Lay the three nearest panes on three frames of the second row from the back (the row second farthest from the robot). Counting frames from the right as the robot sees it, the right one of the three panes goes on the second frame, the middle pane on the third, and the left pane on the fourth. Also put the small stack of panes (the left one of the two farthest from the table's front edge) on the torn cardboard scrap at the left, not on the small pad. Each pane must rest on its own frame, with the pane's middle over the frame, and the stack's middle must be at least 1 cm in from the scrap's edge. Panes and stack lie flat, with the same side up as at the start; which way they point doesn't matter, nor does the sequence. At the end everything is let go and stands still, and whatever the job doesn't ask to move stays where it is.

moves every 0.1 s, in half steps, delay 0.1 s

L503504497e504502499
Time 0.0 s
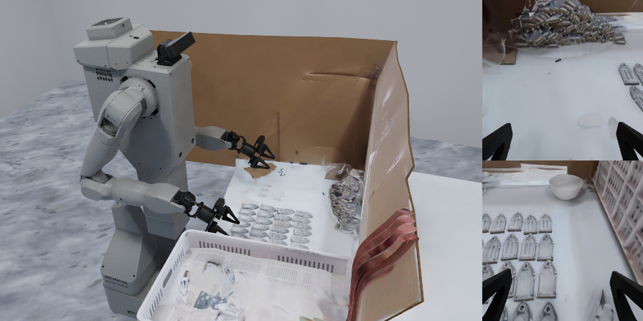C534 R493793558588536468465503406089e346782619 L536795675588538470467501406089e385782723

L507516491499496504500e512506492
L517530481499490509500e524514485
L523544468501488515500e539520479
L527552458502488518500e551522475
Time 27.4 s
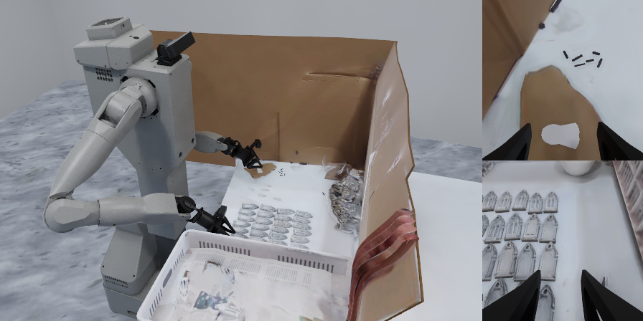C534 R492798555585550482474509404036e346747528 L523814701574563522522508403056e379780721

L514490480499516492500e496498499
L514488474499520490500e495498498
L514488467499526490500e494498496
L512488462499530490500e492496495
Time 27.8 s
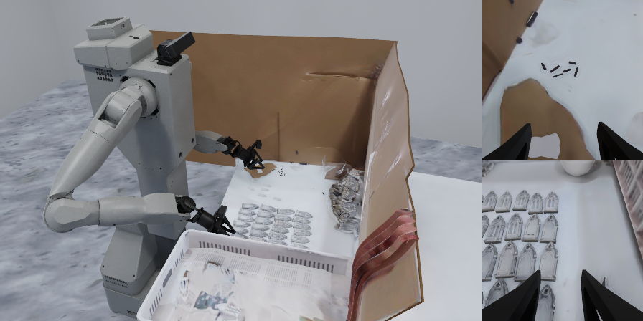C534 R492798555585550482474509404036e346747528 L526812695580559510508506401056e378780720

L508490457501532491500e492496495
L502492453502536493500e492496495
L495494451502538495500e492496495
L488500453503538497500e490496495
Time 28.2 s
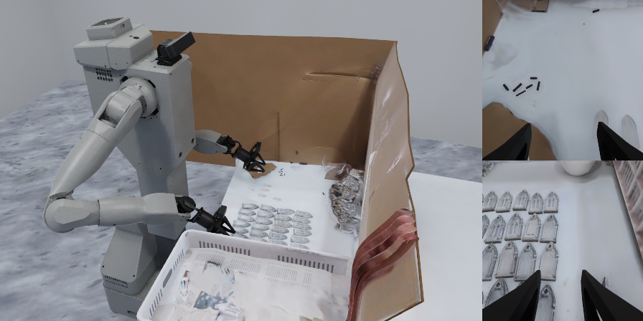C534 R492798555585550482474509404036e346747528 L528810686584554492486506401056e377779719

L480504450504540499500e490494495
L473508454504540501500e490496495
L466514459505538502500e490496495
L462518465506536506500e490496497
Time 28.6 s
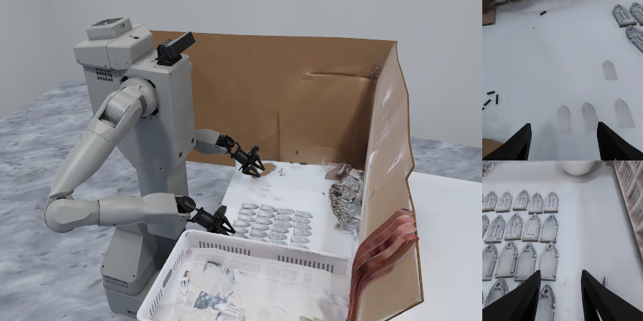C534 R492798555585550482474509404036e346747528 L524810675578554469458509410056e376779718

L459520470507534508500e492496496
L462518477507530508500e494496496
L464518483506526506500e494496496
L468516488505520507500e495498498
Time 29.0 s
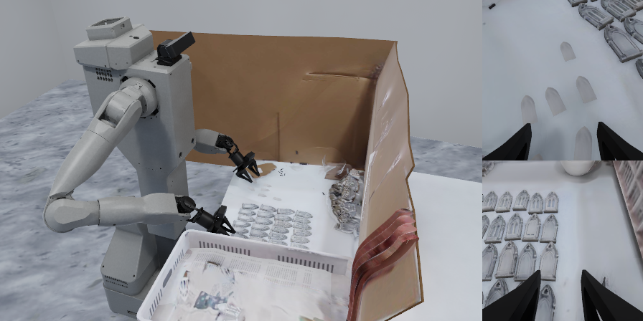C534 R492798555585550482474509404036e346747528 L516814669565560453436510424056e375778718

L476512494505514507500e496498499
L486508497503508503500e497498499
L496502499e497500499
L498502501
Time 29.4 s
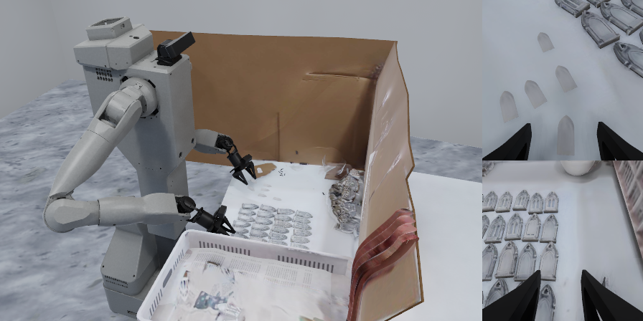C534 R492798555585550482474509404036e346747528 L511816666557563448428510432056e374778717

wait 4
L499518503500500500495
L498536501500500500495
L498538501501500502492e508502529
L499528498501500502492e511502536
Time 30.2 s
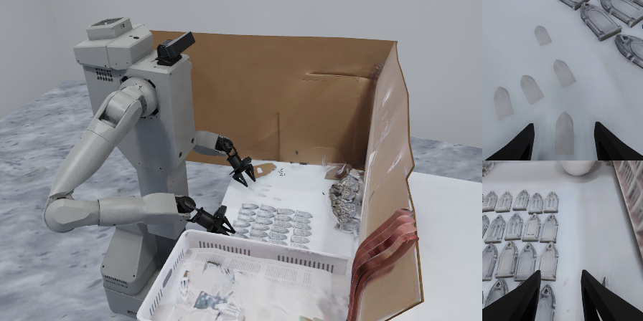C534 R492798555585550482474509404036e346747528 L511821667557563448428510432050e374778717

L500516500500504500493
L501510504
L500508500
L501508497e507500521
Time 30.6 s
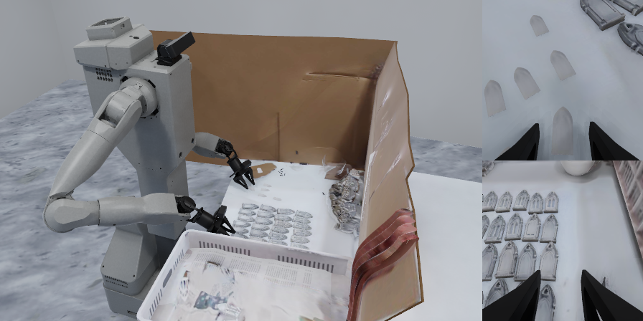C534 R492798555585550482474509404036e346747528 L511825667557564448427510433042e375778722

L501506497e509500524
L500508500
L503508501
L502508499
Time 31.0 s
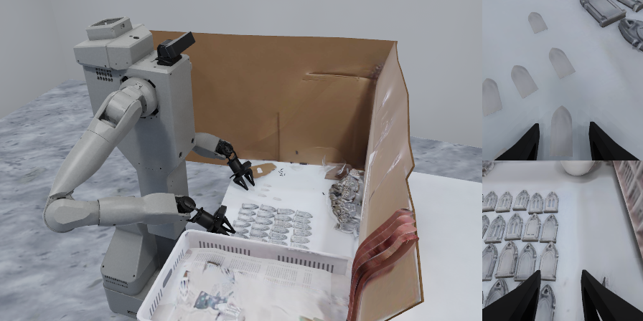C534 R492798555585550482474509404036e346747528 L511826667557564447427510433042e376778724

L499506498500500500495
L500506500501498502495e503500509
L501504502501498502492e503500509
L501504502503500501492
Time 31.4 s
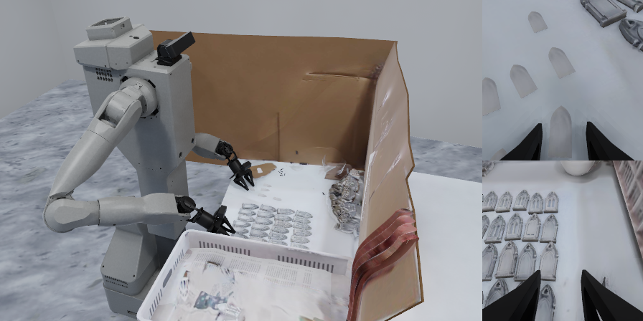C534 R492798555585550482474509404036e346747528 L511826666557563447427509432036e376778725

L501504502502500499492
L501502504502500499492
L501502504502500499492
L501502502500500500492
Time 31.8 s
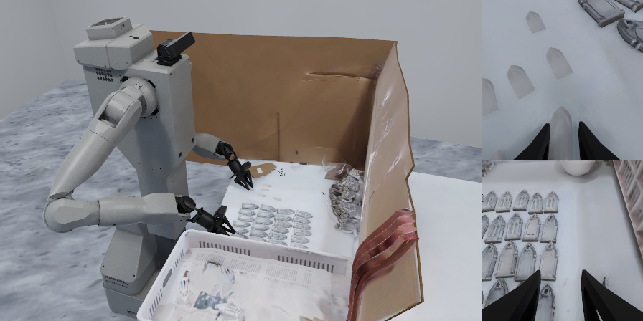C534 R492798555585550482474509404036e346747528 L511827666557563447427509432023e376778725

L500502500500500500492
L500502500501500502492
L502502499501500502492
L500502500501500502495
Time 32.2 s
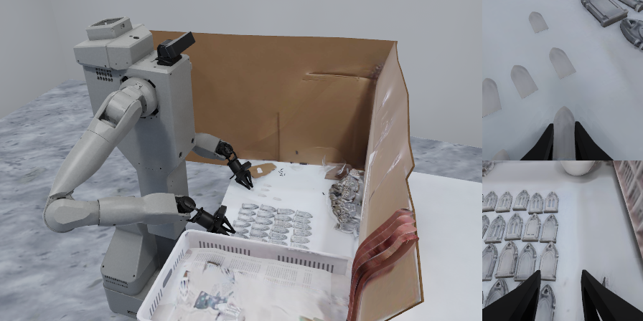C534 R492798555585550482474509404036e346747528 L511826666557563448427510432018e376778725

L498502501501500502506
L498486501
L500468500
L500450500
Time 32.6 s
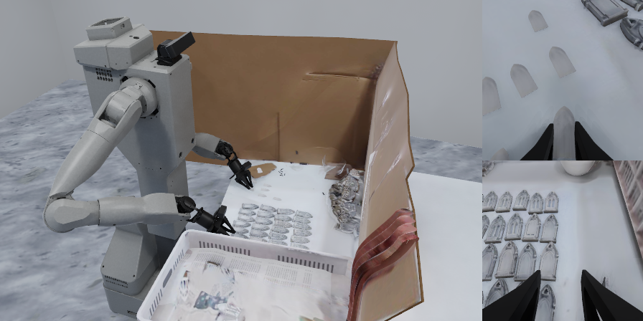C534 R492798555585550482474509404036e346747528 L511826667556564448427509432018e376778726

L502436499
L502458499
L503484501
L501496502
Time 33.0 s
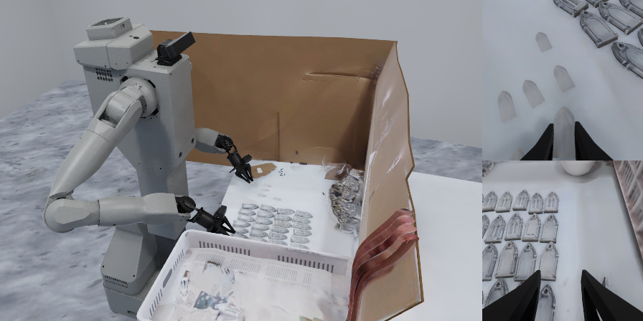C534 R492798555585550482474509404036e346747528 L511816666557563448427509432018e376777727

hold
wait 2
L505498483500498500500
L511498464
L517494441500494500500
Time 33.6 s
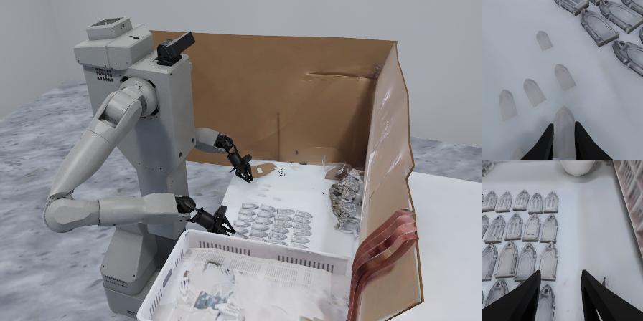C534 R492798555585550482474509404036e346747528 L511817666557564449427510432018e377778726

L527488427497492499500
L521488446497496499500
L520492448497496499500e525516476
L525494444501494497500e528518473
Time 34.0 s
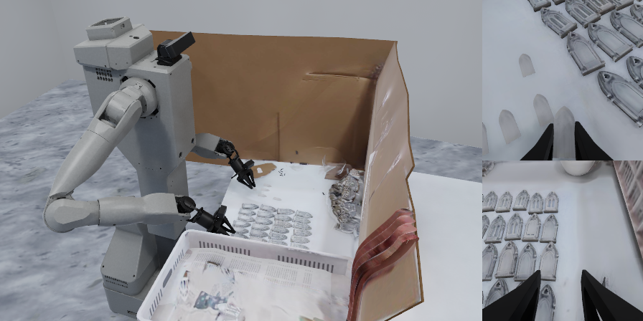C534 R492798555585550482474509404036e346747528 L514816654559564450430509429018e380781717

L520496438500494500500
L526486429497494499500
L526488429497494499500e532516452
L522492432497496499500e534516464
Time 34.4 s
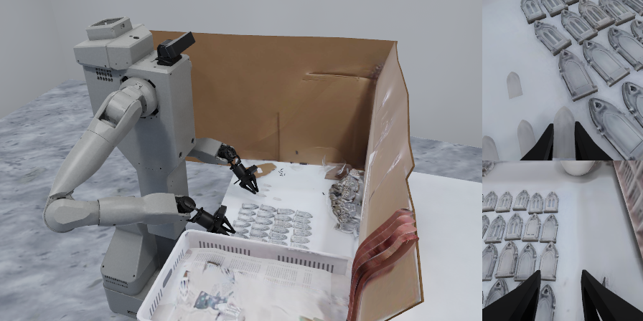C534 R492798555585550482474509404036e346747528 L518816642561564453433510426018e384784711

Re498500501 L514494461e528512494
Re498500501 L510496492e521508518
Re498500501 L505498502e520506533
L509498473502498499500
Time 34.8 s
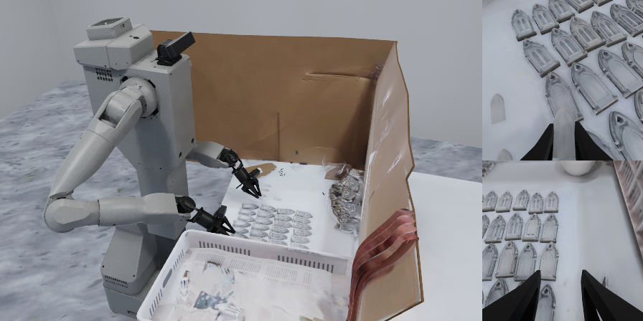C534 R492798555585550482474510404036e346747528 L520814635562563453434509425018e389785708

Re500500500 L508496469e525510498
Re500500500 L508490474e526508508
Re500500500 L505494496e525506527
L517498481502496499500
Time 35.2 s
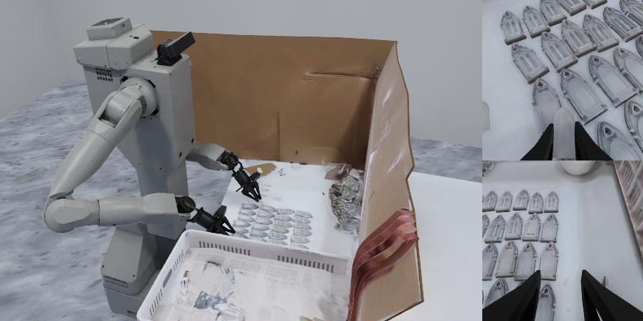C534 R492798555585550482474510404036e346747528 L520815631562564454435508425018e393787710

Re500500500 L511498473e525508493
Re500500500 L508488469e527508503
L509492471
Re500500500 L514498491e522506503
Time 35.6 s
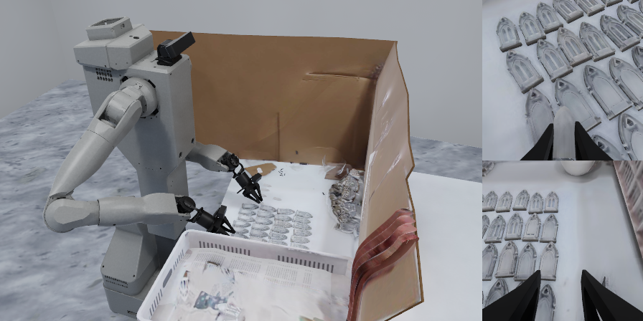C534 R492798555585550482474510404036e346747528 L522815627562563454436508424018e397788711

Re500500500 L507498491e521506512
Re500500500 L502494493e523504523
L511496473502496499500
Re500500500 L512496474e526506489
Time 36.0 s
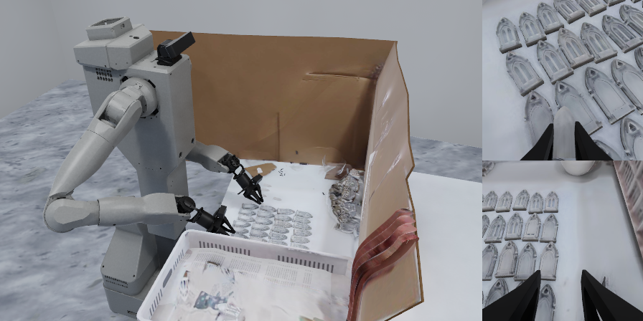C534 R492798555585550482474510404036e346747528 L523815626563564456437509423018e401789713

Re500500500 L508490476e526506501
L509492461
Re500500500 L516496479e524506491
Re500498500 L513490483e526504501
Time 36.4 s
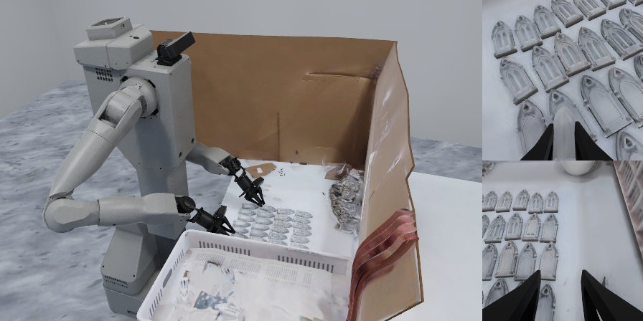C534 R492798555585550482474510404036e346747528 L524816621563564457438510422018e405790712

L509492471497498499500
Re500500500 L508498482e520504497
Re500500500 L504496488e522504509
L511494464500498500500
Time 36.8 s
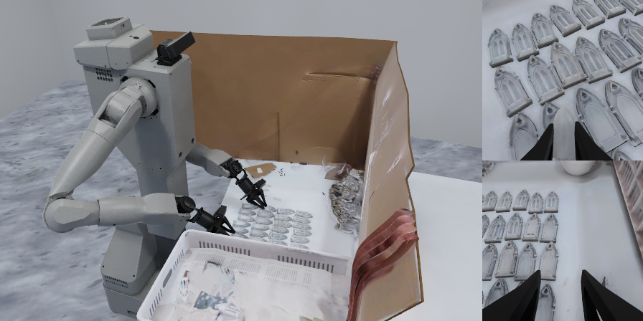C534 R492798555585550482474510404036e346747528 L525815616564564457439509421018e409791710

Re500500500 L515496476e527504486
Re500500500 L510492480e529504502
L509492461
Re500500500 L515496478e526504489
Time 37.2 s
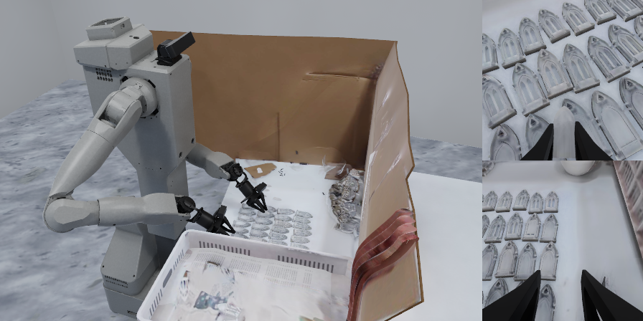C534 R492798555585550482474510404036e346747528 L526815611564565458439509421018e414792709

L519490464497496499500
Re500500500 L509492471e521502488
L511492454
Re500500500 L509496465e529502487
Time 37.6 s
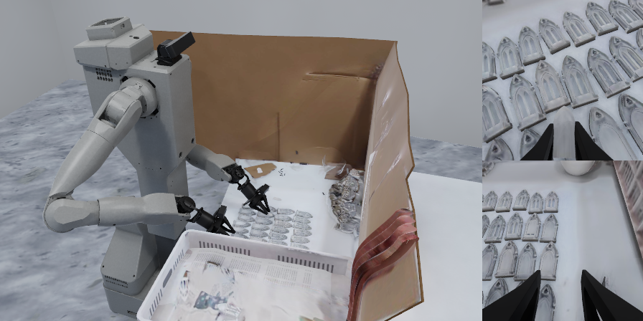C534 R492798555585550482474510404036e346747528 L528815606565564459441509419018e418792705

L521494458501496497500
L519492453
L520490431497496499500
Re500500500 L510492450e533500473
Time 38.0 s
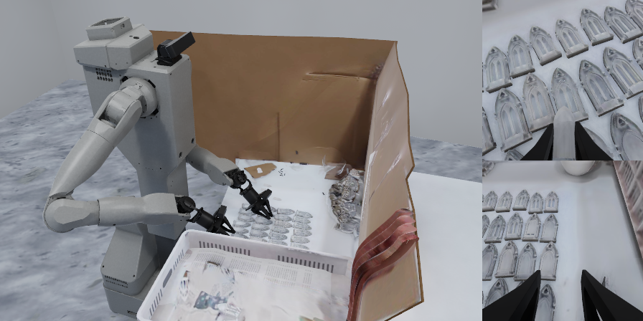C534 R492798555585550482474510404036e346747528 L532815599566564462443510418018e422792700

L515494448e541498472
L516498467
L529498462501494497500
L521498441
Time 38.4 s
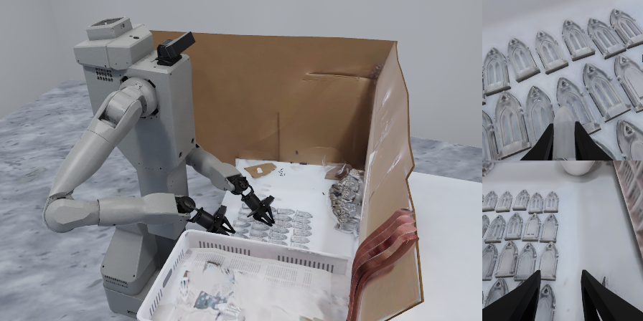C534 R492798555585550482474510404036e346747528 L534816590566564462444509418018e428792693

L515500431e541492455
L515500435497498499500e550492467
L520506457
L524516472
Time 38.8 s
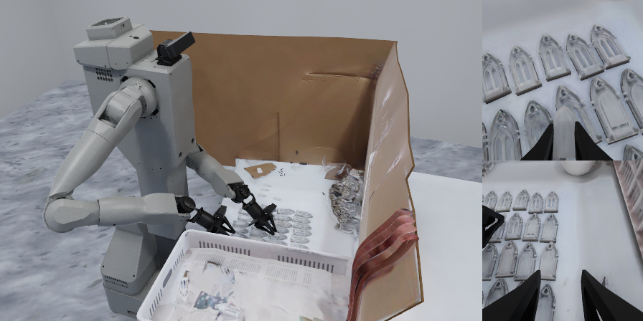C534 R492798555585550482474510404036e346747528 L535817578567564462445508417018e433790685

L512520479
L503520486e528498507
L502514493e531500516
L506510498
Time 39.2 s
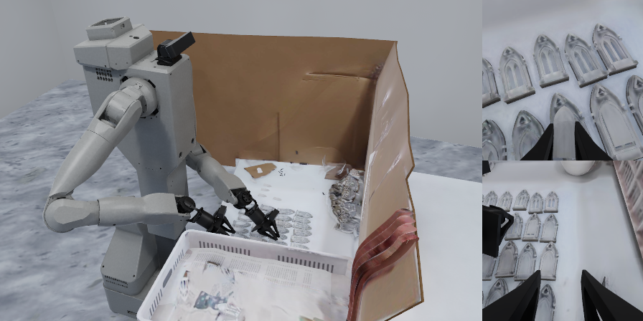C534 R492798555585550482474510404036e346747528 L536822574567564463446508416018e437790683

L515502507501498497520
L507498502499498498520
L501496497499500498513
hold
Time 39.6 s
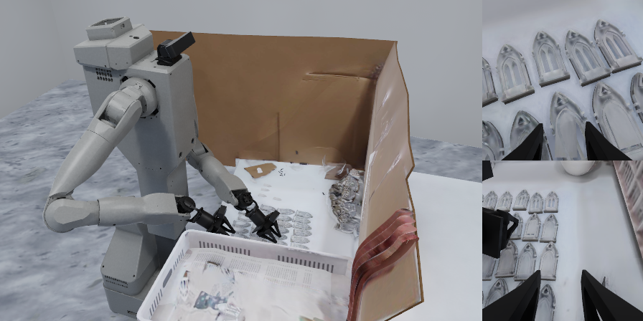C534 R492798555585550482474510404036e346747528 L538823575568564463446509416036e440790685

hold
L501496497
L502484499
L501472502
L497460514500506500500e525502534
L495450523498510501500e535504555
